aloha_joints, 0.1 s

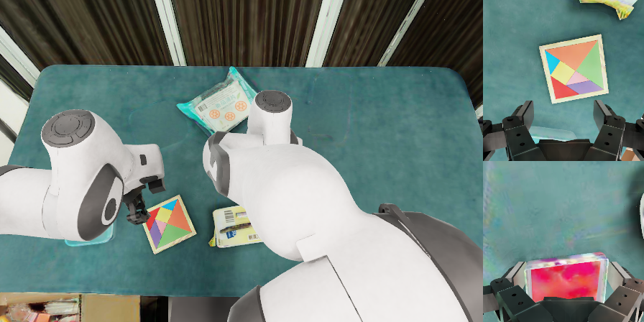R joints 44 37 -21 -114 29 143 56, 538 -16 12, -8 5 -100, -98 15 8, 85. L joints -6 -10 6 -155 1 145 23, 403 244 151, 0 -1 -100, -94 -34 0, 63. Camera 203 -8 849, 41 4 -91, 8 -100 -1
[-0.111, -0.170, 0.101, -2.701, 0.020, 2.531, 0.406, 0.75, 0.760, 0.653, -0.368, -1.989, 0.511, 2.493, 0.975, 1.00]

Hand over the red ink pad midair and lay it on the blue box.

[-0.111, -0.170, 0.101, -2.701, 0.020, 2.531, 0.406, 0.74, 0.763, 0.655, -0.371, -1.985, 0.508, 2.488, 0.975, 0.95]
